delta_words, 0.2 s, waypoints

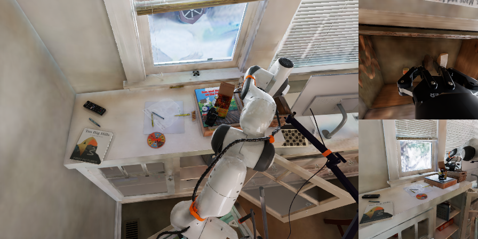R 468 987 756, -2 99 14, -14 -14 98, 39. Camera 1013, 0 84 54, 100 0 0

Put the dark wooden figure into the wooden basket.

R left 2 up 5 near 1 tipaway 0 close 1
